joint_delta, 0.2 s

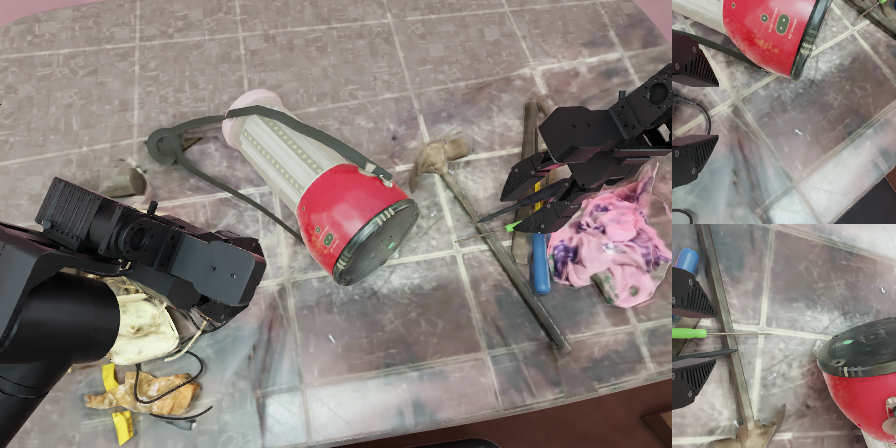R joints -29 -55 31 -109 7 29 90, 428 -224 73, -6 37 -93, 99 16 -1, 39. L joints -22 50 -27 -128 -25 18 -92, 365 146 99, 10 -34 -94, -83 49 -26, 47. Camera 155 59 761, 38 -5 -92, -12 -99 0

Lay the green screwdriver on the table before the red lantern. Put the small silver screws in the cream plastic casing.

R477482532499474504479499 L370456353530468430426486
